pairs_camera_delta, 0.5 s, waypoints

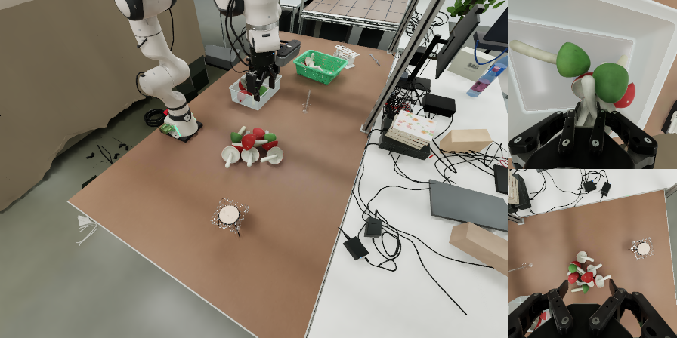R 38 -264 713, 8 60 80, -61 66 -44, 88. L -34 -608 1436, -25 67 70, -45 56 -70, 37. Camera 874, -2 -59 -80

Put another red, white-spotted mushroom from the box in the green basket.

L: position x=-1 y=-35 z=-47 rotation rx=-0.7 ry=+0.1 rz=-0.7 grip=-37
